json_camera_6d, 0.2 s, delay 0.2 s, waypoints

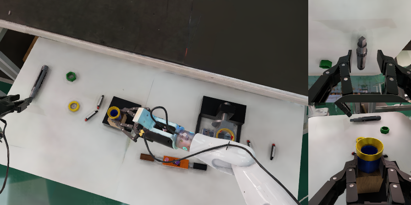R -126 46 847, -85 -25 47, 42 -85 30, 35. L -499 -14 942, 14 -24 96, -97 -22 8, 44. Camera 931, 0 -35 -94
{"right": {"position": [-0.126, 0.046, 0.847], "rotation": [-0.320, -0.453, -0.832, 0.423, -0.854, 0.303], "gripper": 0.035}, "left": {"position": [-0.499, -0.014, 0.942], "rotation": [-0.194, 0.943, 0.269, -0.971, -0.223, 0.082], "gripper": 0.044}}

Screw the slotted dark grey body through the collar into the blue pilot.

{"right": {"position": [-0.127, 0.046, 0.847], "rotation": [-0.321, -0.457, -0.830, 0.423, -0.853, 0.306], "gripper": 0.000}, "left": {"position": [-0.492, -0.021, 0.966], "rotation": [-0.193, 0.944, 0.268, -0.971, -0.223, 0.086], "gripper": 0.044}}
